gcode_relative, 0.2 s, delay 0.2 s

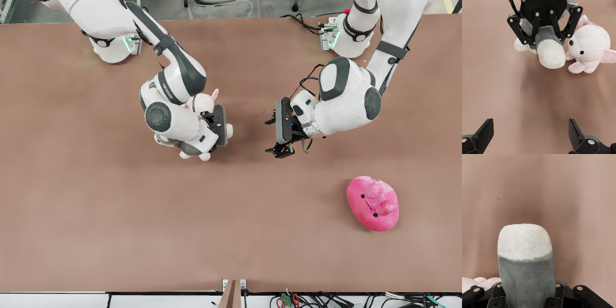R 483 -48 147, -25 33 -91, 97 8 -23, 41. L 523 121 218, -12 -59 -80, -99 1 15, 89. Camera 875 27 1041, -34 -3 -94, 0 100 -3

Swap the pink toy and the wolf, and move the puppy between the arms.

T1 G91 G1 X-0.2 Y5.2 Z-0.2 A0.2 B0.1 C0.5 S1.9
T2 G91 G1 X-2.9 Y-5.3 Z0.0 A-0.6 B0.1 C0.8 S88.9
